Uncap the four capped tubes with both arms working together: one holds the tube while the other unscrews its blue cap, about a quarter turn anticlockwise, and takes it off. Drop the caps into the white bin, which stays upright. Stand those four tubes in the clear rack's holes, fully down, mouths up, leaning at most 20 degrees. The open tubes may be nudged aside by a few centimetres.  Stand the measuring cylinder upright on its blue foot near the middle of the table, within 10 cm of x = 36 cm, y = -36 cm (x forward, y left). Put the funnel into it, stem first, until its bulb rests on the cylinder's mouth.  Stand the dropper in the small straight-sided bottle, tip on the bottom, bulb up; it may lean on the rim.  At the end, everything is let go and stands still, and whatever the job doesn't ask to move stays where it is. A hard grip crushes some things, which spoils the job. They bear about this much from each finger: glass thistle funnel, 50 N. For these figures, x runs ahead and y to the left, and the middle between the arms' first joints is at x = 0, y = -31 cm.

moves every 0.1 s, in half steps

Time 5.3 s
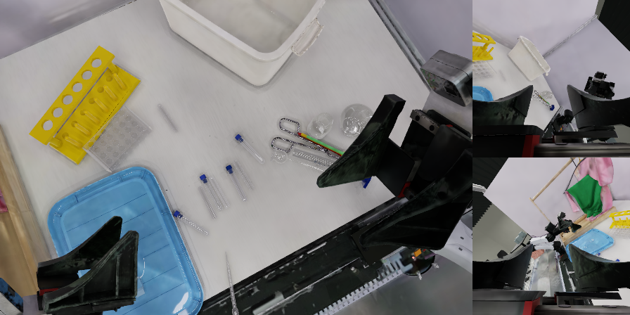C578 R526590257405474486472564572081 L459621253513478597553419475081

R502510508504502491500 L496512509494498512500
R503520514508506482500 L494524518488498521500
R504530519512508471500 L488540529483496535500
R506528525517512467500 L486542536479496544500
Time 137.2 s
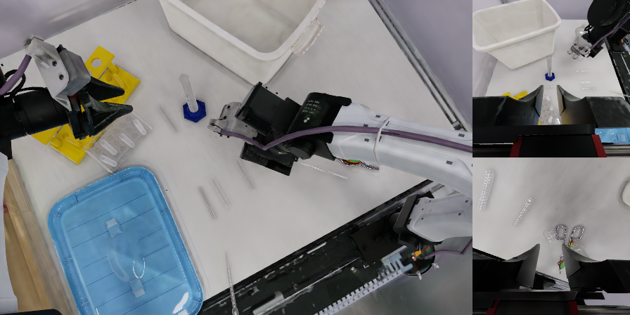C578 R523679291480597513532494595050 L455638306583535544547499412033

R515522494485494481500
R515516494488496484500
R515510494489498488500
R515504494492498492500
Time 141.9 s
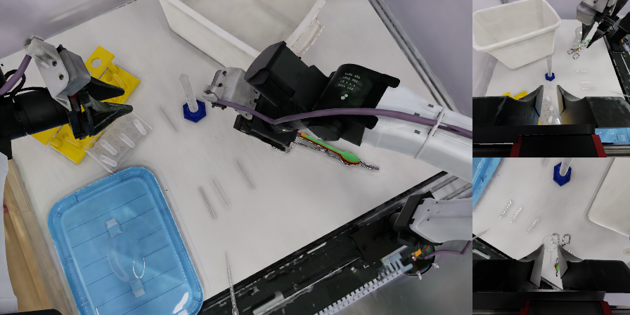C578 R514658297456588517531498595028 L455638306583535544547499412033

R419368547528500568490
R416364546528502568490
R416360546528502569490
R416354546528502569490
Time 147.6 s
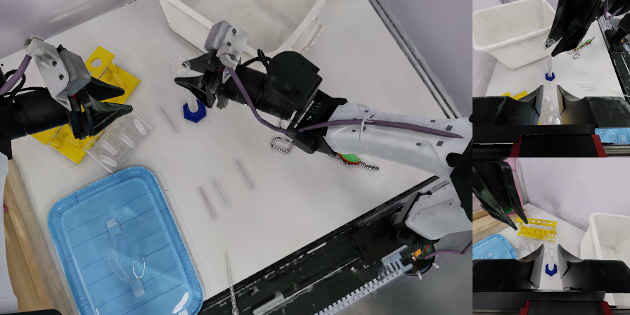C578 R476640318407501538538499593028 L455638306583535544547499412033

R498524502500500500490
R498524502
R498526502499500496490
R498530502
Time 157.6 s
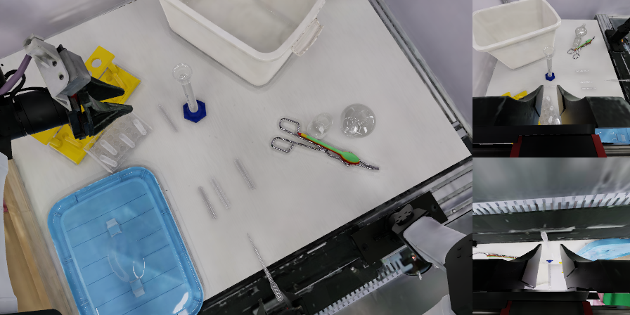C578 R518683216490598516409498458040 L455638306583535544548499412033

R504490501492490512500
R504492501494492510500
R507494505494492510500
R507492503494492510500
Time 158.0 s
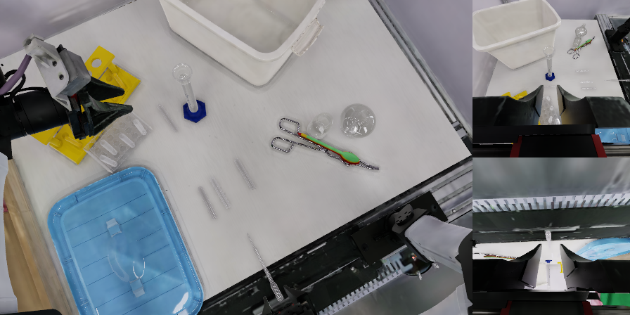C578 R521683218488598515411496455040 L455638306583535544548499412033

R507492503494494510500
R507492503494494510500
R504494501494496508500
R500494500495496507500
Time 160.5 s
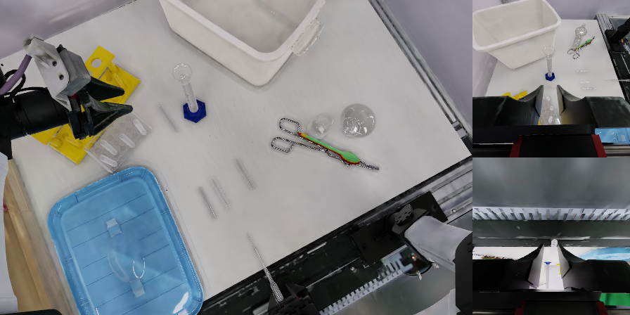C578 R523688219490598517413500452031 L455638306583535544548499412033

R490504492
R490502490
R490500490
R490500492
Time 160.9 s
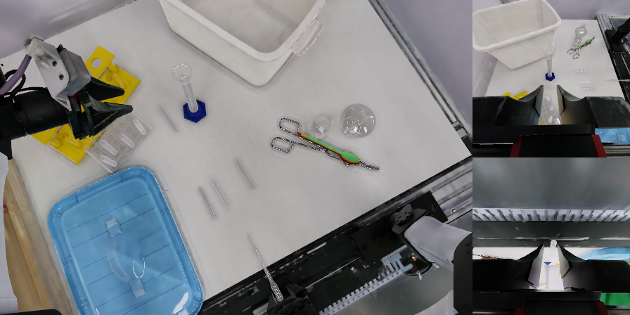C578 R522688219490598517413499452031 L455638306583535544548499412033

R492500494
hold
hold
hold
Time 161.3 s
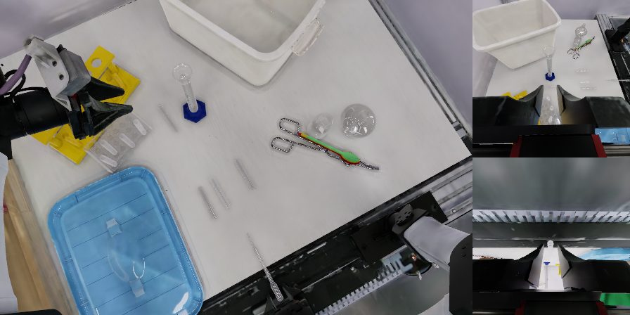C578 R521688218490598517413499452031 L455638306583535544548499412033

hold
hold
R502500500500500498470
R502500502500500498470
R502500502500500498481
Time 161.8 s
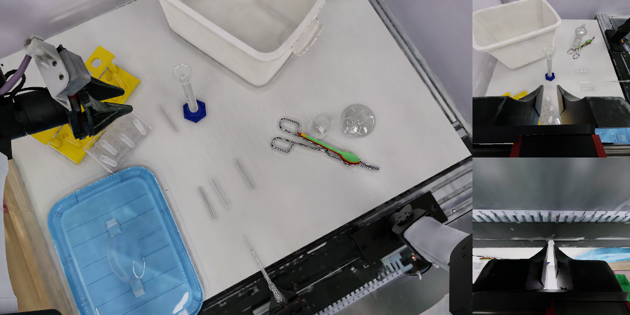C578 R521688218490598517413499452010 L455638306583535544548499412033

R502502502500500498491
R502502502500500498491
R502502502500500498491
hold
R504502499
R504474499500502500491
R504448501498504500491
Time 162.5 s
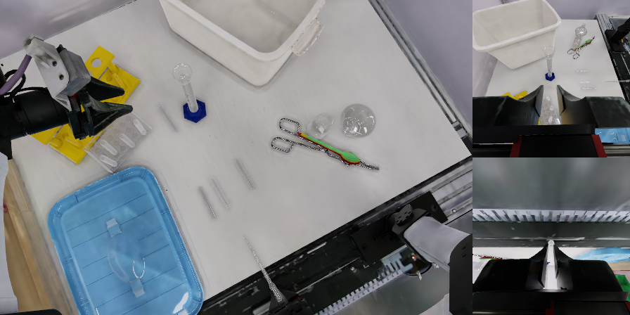C578 R521688218490598518413500451010 L455638306583535544548499412033

R505428513488514511491
R506414525480526521491
R514414542472534529491
R520430561472542529491
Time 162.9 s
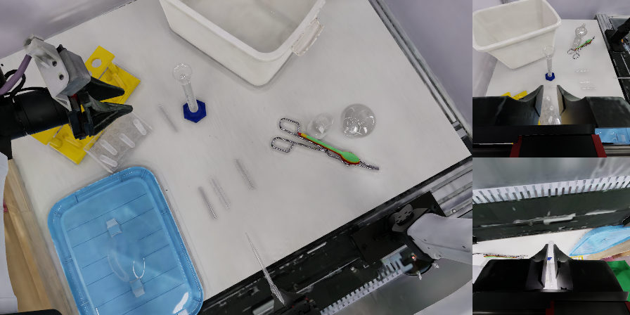C578 R521675220480598509410486459010 L455638306583535544548499412033

R527450572473544527491
R526460570473544525491
R521462567471544527491
R517460564468544530491
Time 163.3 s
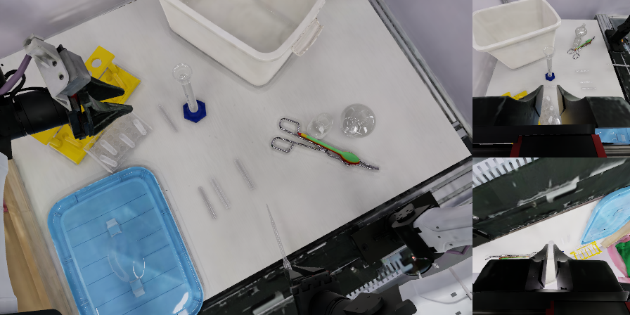C578 R525666232469595503407471479010 L455638306583535544548499412033

R514462562468544532491
R513462558466542532491
R511464557466542532491
R509466555466540532491
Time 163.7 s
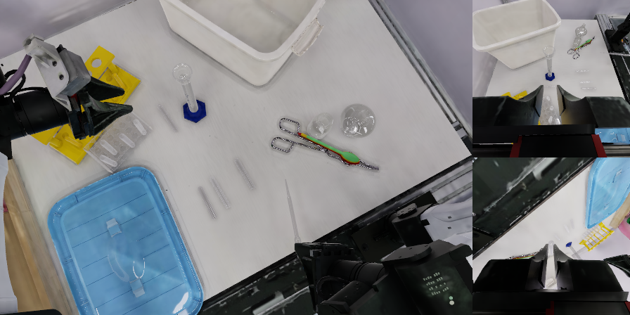C578 R529659242455589498411455503010 L455638306583535544548499412033

R508466554466540532491
R510468553466538532491
R510468551464538533491
R510468551464536533491
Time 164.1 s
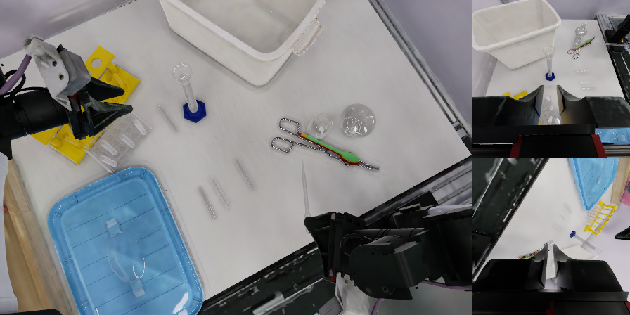C578 R532652253440580497422443527010 L455638306583535544548499412033

R507468548464536533491
R506468546466534530491
R506468544466532530491
R504466542465530535491
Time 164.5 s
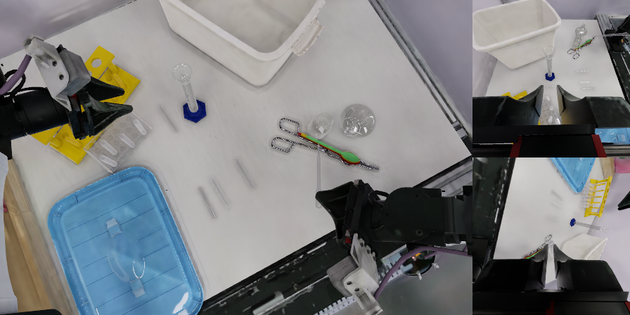C578 R535647264429570501440439551010 L455638306583535544548499412033

R504462542465528537491
R501458539468524538491
R498456537470522540491
R496450536472518541491
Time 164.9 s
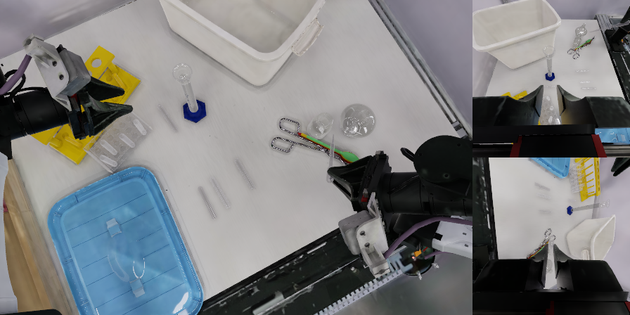C578 R540643273422561508462442572010 L455638306583535544548499412033

R494442536473518543491
R492436537475518545491
R492430539478518546491
R491430541478518546491
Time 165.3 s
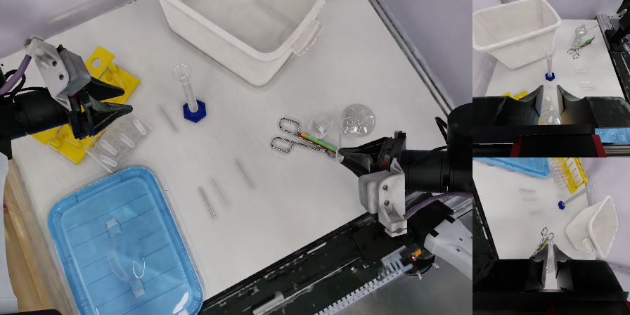C578 R543639281415551516485448584010 L455638306583535544548499412033

R492432547478520546491
R493430549478522546491
R494430553480522548491
R496428554482524547491
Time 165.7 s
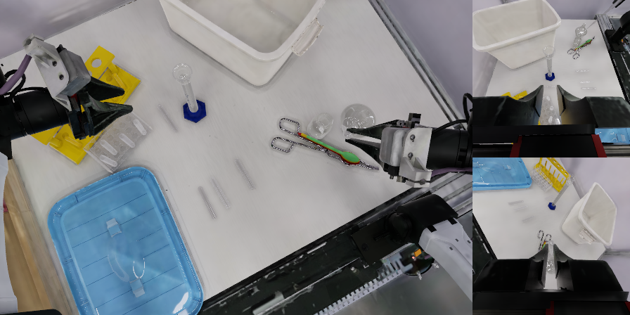C578 R545634289412539525508460591010 L455638306583535544548499412033

R499432558484526545491
R500438555485524540491
R500448545487518534491
R499466541489516531491
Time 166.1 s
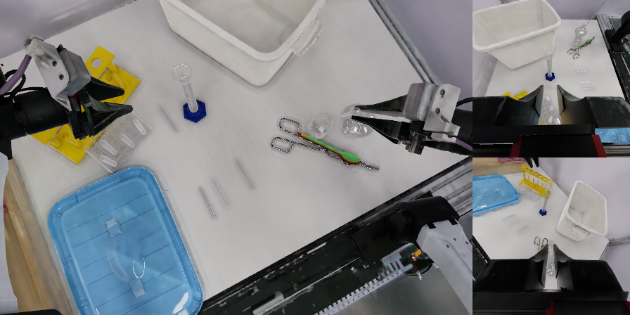C578 R547628296411529535527472592010 L455638306583535544548499412033

R500478535492514528491
R499488531494512526491
R499494523496508519491
R497494515499504515491
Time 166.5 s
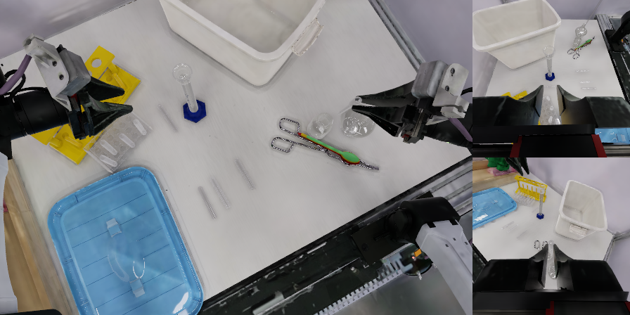C578 R547628300412524540536481591010 L455638306583535544548499412033

R496496509501502512491
R497504507500500510491
R497510505500500508491
R497508505500500508491
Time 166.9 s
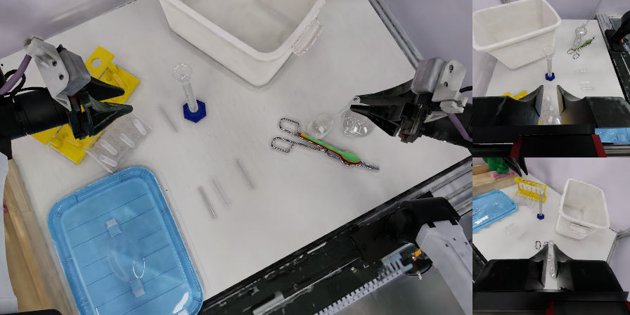C578 R547630300412524540537485591010 L455638306583535544548499412033

R497504505502500508491
R497498505506500507491
R499494504508500506491
R499490504508498506491
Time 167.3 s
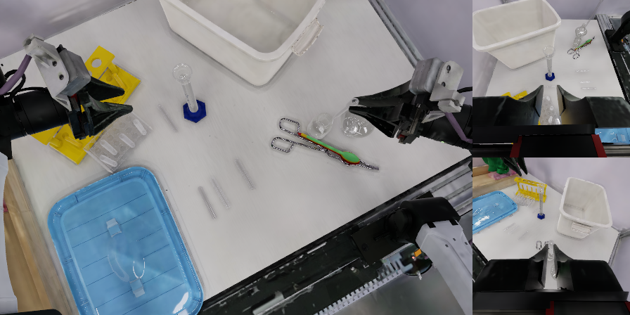C578 R547631300412524540538486591010 L455638306583535544548499412033

R499492504507498505491
R497492505507498505491
R497494505505498505491
R497494503505498503491
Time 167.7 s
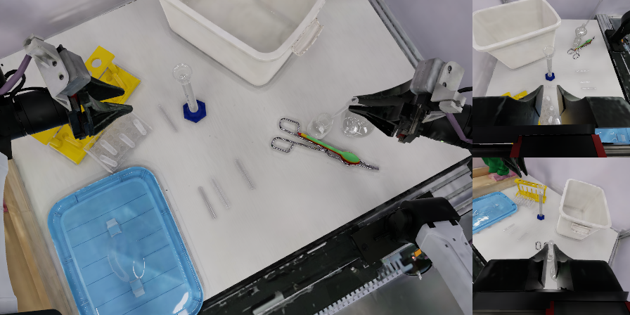C578 R547631301411522540538486591010 L455638306583535544548499412033

R498492502
R500494500
hold
hold
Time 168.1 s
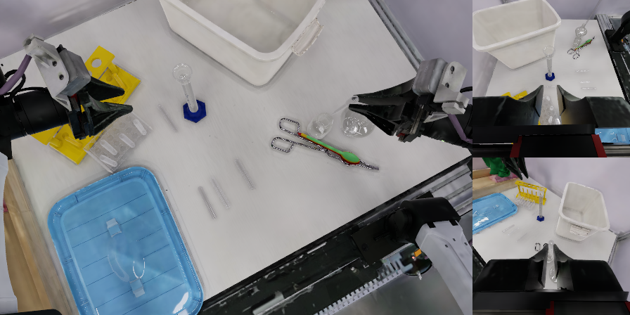C578 R547630301411520540537484591010 L455638306583535544548499412033

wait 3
R503514503496502499491
R505526505491504498491
R504540516481504498491
R502548528473502498491
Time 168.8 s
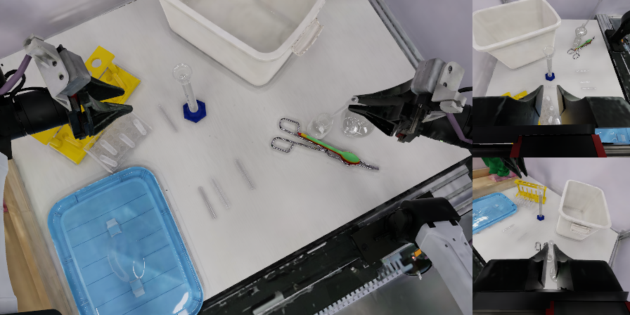C578 R547632302411522540538487592010 L455638306583535544548499412033

R499550533474502496491
R499548531483502496491
R497542523493502495491
R497544521499502494491
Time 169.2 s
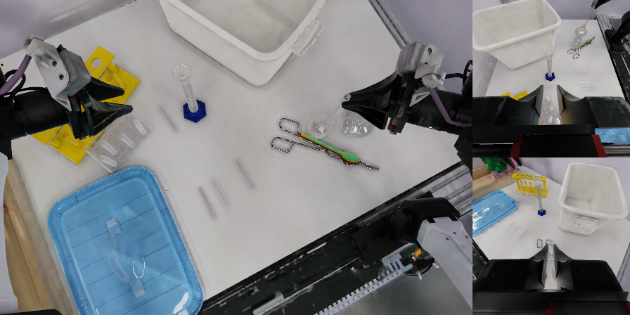C578 R547640306411527537538498592010 L455638306583535544548499412033

R496550517497502495491
R497552515
R496544511
R498534509501500496491
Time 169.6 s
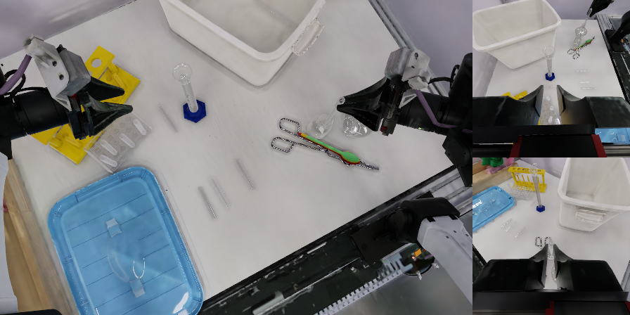C578 R547647307412529537539500592010 L455638306583535544548499412033

R497524507
R497526507
R497526503
R498524502500500498491
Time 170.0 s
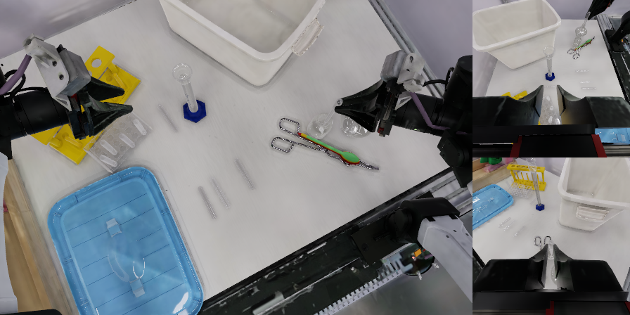C578 R547649307412529537539500592010 L455638306583535544548499412033

R498522500
R498524500497500497491
R498522498
R498516500
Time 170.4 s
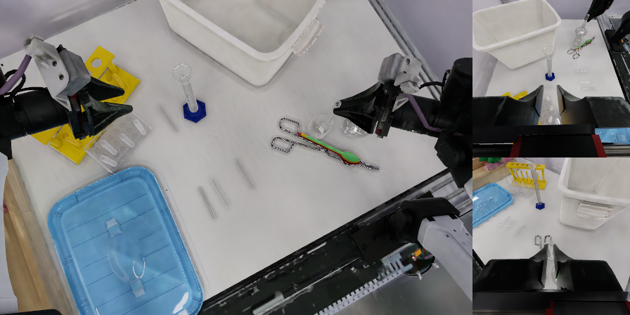C578 R547652307412530537539500592010 L455638306583535544548499412033

R498512500
R498510500
R498510500
R500510500
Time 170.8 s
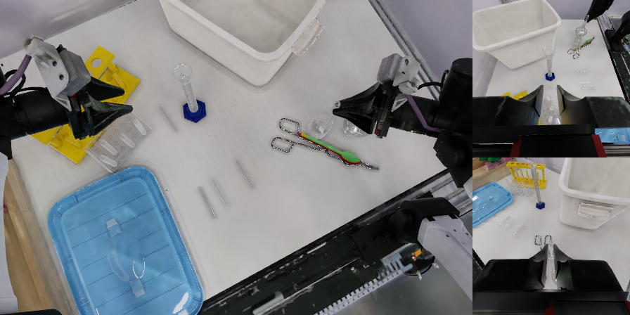C578 R547652307412530536538501592010 L455638306583535544548499412033

R500508502
R500504502
hold
hold
